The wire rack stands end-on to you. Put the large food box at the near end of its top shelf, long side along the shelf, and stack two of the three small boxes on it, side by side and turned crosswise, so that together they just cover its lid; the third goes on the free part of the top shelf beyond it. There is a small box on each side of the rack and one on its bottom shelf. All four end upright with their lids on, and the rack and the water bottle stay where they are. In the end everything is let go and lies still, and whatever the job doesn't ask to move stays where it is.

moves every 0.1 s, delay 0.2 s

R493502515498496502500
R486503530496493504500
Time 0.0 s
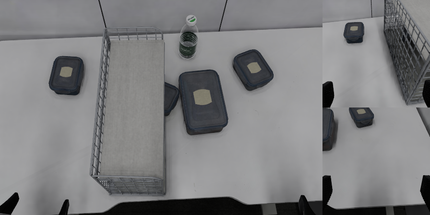C567 R588674271505555583600493499099 L438670271512549587599500487100

R476505550492489506500
R469506563489487508500
R464508569488487506491
R462508571488488505491
R461506572490491502491
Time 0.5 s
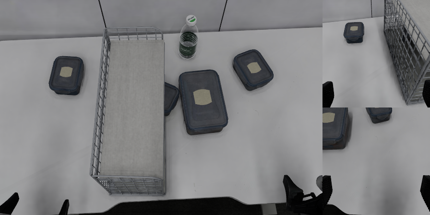C567 R579678286491566574599500512097 L438670271512549587599500487100

R463505572491493500495
R460507571491493499493
R461509571492493498495
R462511570493493497493
R462512569494493496495
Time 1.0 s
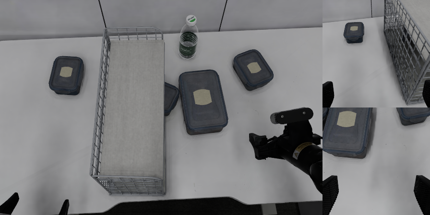C567 R562683314481580557597505525083 L438670271512549587599500487100

R462513567496494496500
R463514565496494496500
R466517561496494496500
R468518558496495497500
R469518554497495498500
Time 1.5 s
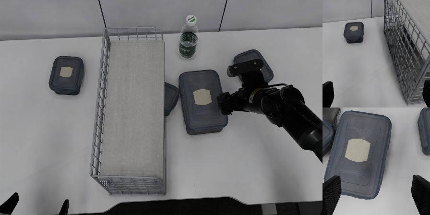C567 R547688339480585549595504532078 L438670271512549587599500487100

R470518552497496499500
R471519549498496501500
R472520546498497503500
R474521541499498505500
R477521538499499506500
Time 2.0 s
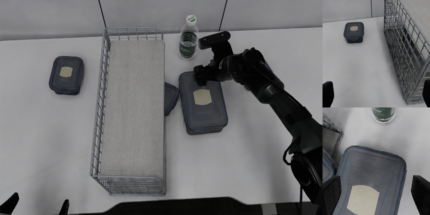C567 R532698365479588543593504537078 L438670271512549587599500487100

R484517528499500505500
R489512519499500504500
R495505510
R499501505
R502499503
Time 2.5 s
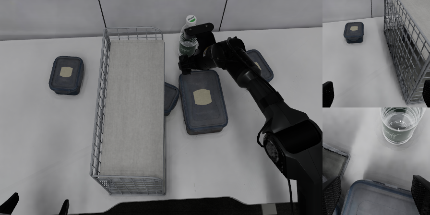C567 R522706376473587541592511538078 L438670271512549587599500487100

R502499502
R503499502
R503499502
R502499502
R501499501
hold
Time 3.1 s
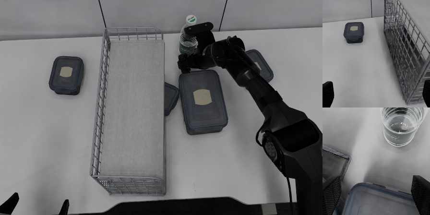C567 R522706377472587541592511538078 L438670271512549587599500487100

hold
hold
R497508504
R494516508
R491526512
R488532515
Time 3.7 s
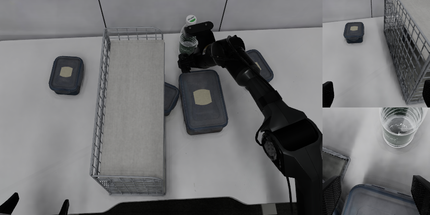C567 R522707378472587541592511538078 L438670271512549587599500487100

R488530515
R489526514
R491518510
R492513507
R496506499
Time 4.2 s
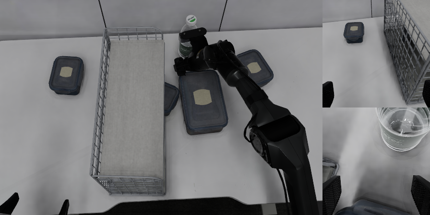C567 R520721382473588539592511537078 L438670271512549587599500487100

R500501493
R505500485
R509500479
R513501472500498500500
R514503467500497499500
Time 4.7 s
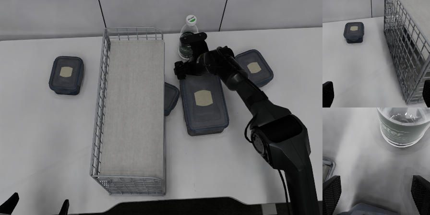C567 R520723381473587541592512537078 L438670271512549587599500487100

R515504464500496499500
R516505462500495499500
R516507461499494499500
R516506460499494499500
R516508459498494499500
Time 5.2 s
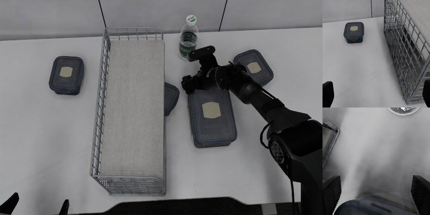C567 R526722367470586541590511542078 L438670271512549587599500487100

R517509458498494499500
R516510459498494499500
R515510461497495499500
R511509469497496499500
R508509475497497499500
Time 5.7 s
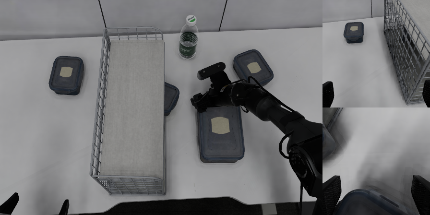C567 R533721354467586539586511550078 L438670271512549587599500487100

R504501485
R502493491
R505477489
R508461487
R509460489
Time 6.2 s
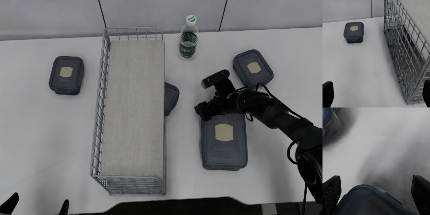C567 R535720348466586537584511553078 L438670271512549587599500487100

R509466492
R506481495
R504491497
R502496499
R502497499
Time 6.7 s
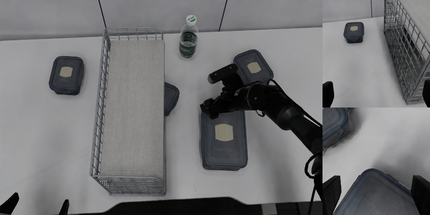C567 R537708344465587535584512553078 L438670271512549587599500487100

R502497500
R501497500
R501498500
hold
hold
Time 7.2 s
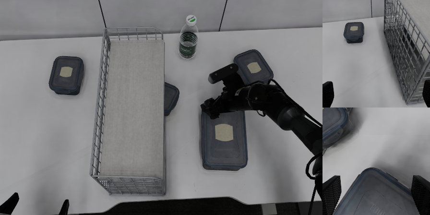C567 R538708344466587535584512553078 L438670271512549587599500487100

hold
hold
R497497493495508504500
R494494488490515507500
R490493482482528512500
R487494478476536515500
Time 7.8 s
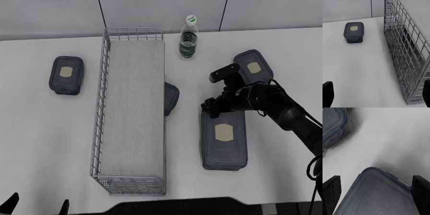C567 R538707343466587535586514548078 L438670271512549587599500487100

R486495478473543517500
R486497479472545516500
R487499481471547515500
R488500481471548514500
R488503481470548512500
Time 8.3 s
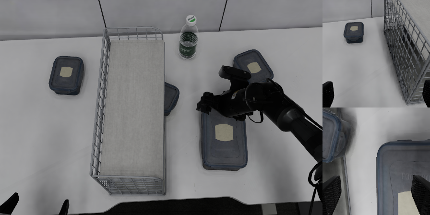C567 R534704336466591524593537495078 L438670271512549587599500487100

R487505480469548511500
R484508478469549510500
R483511477469550508500
R482515476471549507500
R481518475472548506500
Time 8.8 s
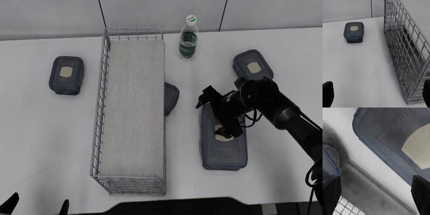C567 R530704329465593510552529420078 L438670271512549587599500487100

R484519477479537505500
R487520480485527503500
R492515488491515501500
R494510494496507501500
R496507496498503501500
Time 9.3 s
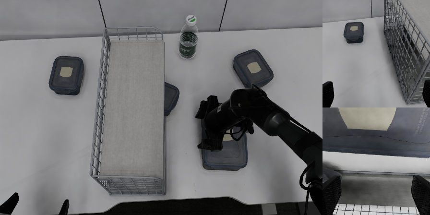C567 R525708321464593503500503400078 L438670271512549587599500487100

R497507496
R497507496
R497506496
R498505497
R499504498
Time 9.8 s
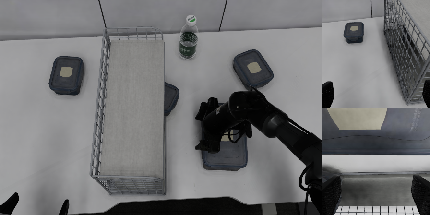C567 R525709321464593503496502400078 L438670271512549587599500487100

R499503499
hold
hold
hold
hold
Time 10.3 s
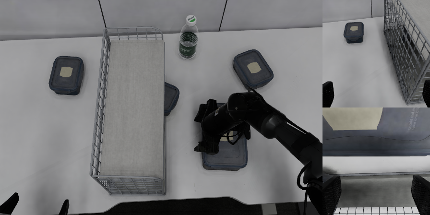C567 R524710320464593502496501400078 L438670271512549587599500487100

R497508500
R494517501
R490526501
R488530501
R491526501
R496521501501498500500
R505512498501494500500
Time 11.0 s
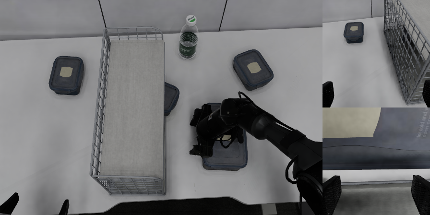C567 R521717320464593502495500400078 L438670271512549587599500487100

R511505494501491500500
R516501491500487500500
R520499491500486500500
R522499490500485499500
R522499489500484499500
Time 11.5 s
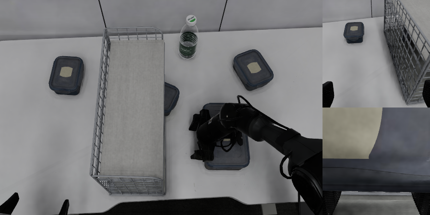C567 R523723318464593499504501400078 L438670271512549587599500487100

R518498491500487499500
R515498493500490500500
R509492495500494500500
R505485496500496500500
R506474498
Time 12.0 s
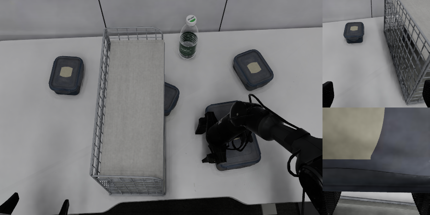C567 R528723315464593494520501402078 L438670271512549587599500487100

R508465500
R517460504500500499506
R524460507501502499506
R539467510501502498512
R550472513502501497509
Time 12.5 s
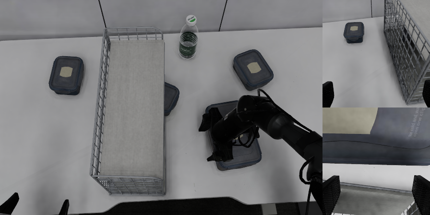C567 R531714315464593493522501402081 L438670271512549587599500487100

R564481516502499496510
R573488518502497495507
R579497518501497495505
R582503517500497496500
R566508512499497498500
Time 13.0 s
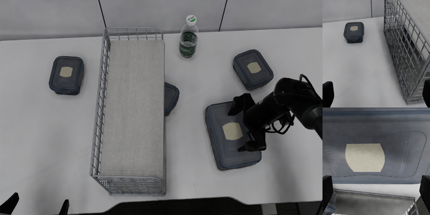C567 R553706322466594495518502402098 L438670271512549587599500487100

R550509508
R528505504
R514500501
R506498500
R504497500
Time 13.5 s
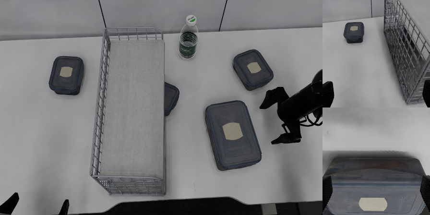C567 R574710328467594495519501402099 L438670271512549587599500487100

R504497500
R504497500
R503498499
R503499499
R502499500
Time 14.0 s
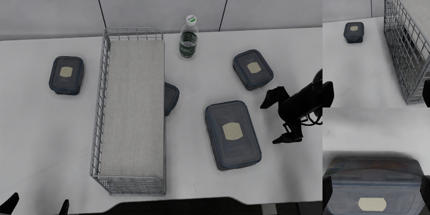C567 R575709328468595494521501402099 L438670271512549587599500487100

hold
hold
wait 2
L497507517496499500500
L494515533492499501500
L490524555491496503500
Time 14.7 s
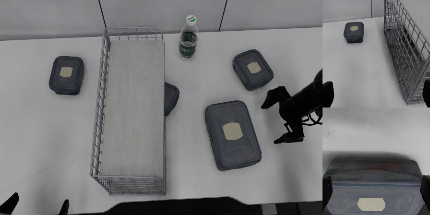C567 R575709328468595494521501402099 L438670271512549587599500487100

L487529569491493505500
L487531576493493506500
L487532577496494507500
L488532577498496507500
L489533577499498506500
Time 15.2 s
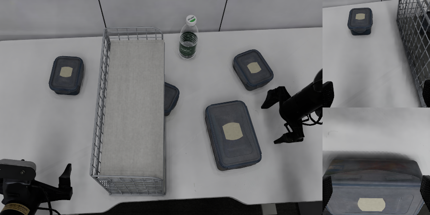C567 R575709328468595494521501402099 L433682294504562578600503492100

L489532577500500504500
L490529579502501503500
L490529580504502502500
L489531580505503502500
L489534577505503502500
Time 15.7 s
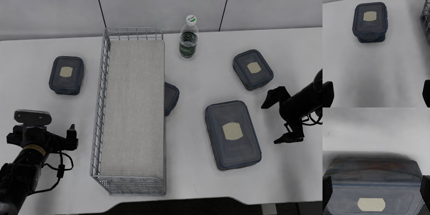C567 R575709328468595494521501402099 L427699325497568573599510495100

L490537574505503501500
L494530556505501500500
L497522540504500498500
L499510522503500499500
L499503512
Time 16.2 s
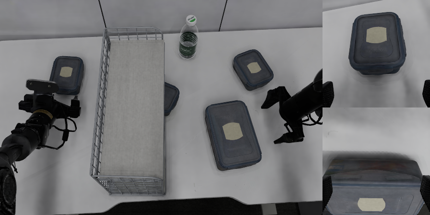C567 R575709328468595494521501402099 L422715352498565576599511493100

L499499506
L499498505
L499498505
L499498504
L500498503
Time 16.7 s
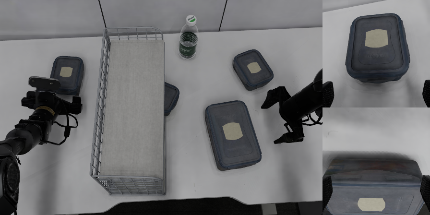C567 R575709328468595494521501402099 L422718355499565576599511493100

L500499502
hold
hold
hold
hold
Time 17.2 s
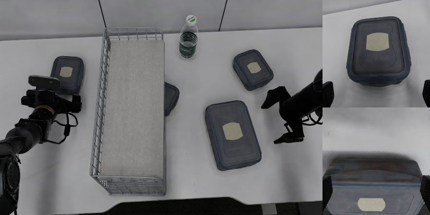C567 R575709328468595494521501402099 L422717356499564577599511493100

L500504507
L501509514
L501512522
L501514527
L502513528
L503512525
L503511521
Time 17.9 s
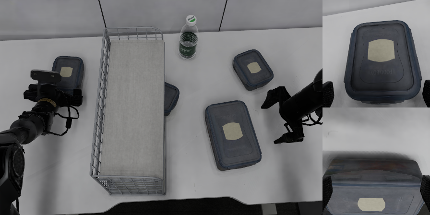C567 R575709328468595494521501402099 L421721363498563577599510494100

L503510518
L503508512
L503507507
L503505503
L503503500
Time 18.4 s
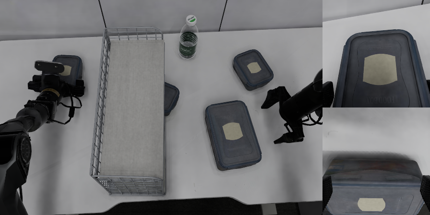C567 R575709328468595494521501402099 L421725373498563578599510494100

L503502499499501500480
L503502498499501500480
L503502498499501500486
L502502498499500500486
L502502498499500500486
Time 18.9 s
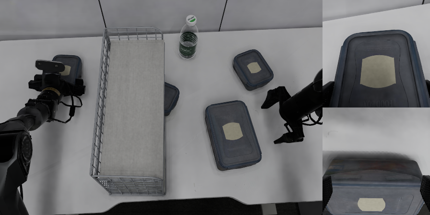C567 R575709328468595494521501402099 L421725374498563578599510494094

L502502499
L502502499
L502502498
L502501499
L501501499
L500501499
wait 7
L500491499
L501481499
L501462499499498499490
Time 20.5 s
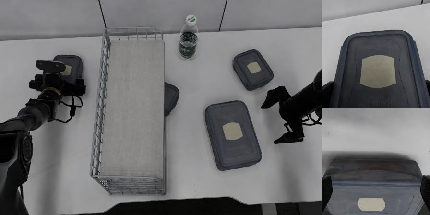C567 R575709328468595494521501402099 L421725374499563578599510494094

L502443501501495498490
L505424503504494497490
L508411505506494496490
L511408502507496496490
L513408499507497497490
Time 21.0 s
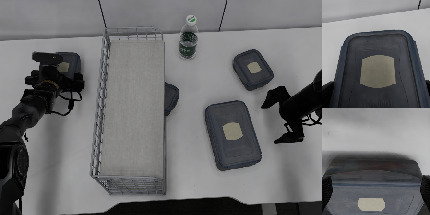C567 R575709328468595494521501402099 L422715371497569572600509497094

L516412496507498498490
L518415494507499499490
L520420492508499501490
L522423490508500502490
L527428489508500503490
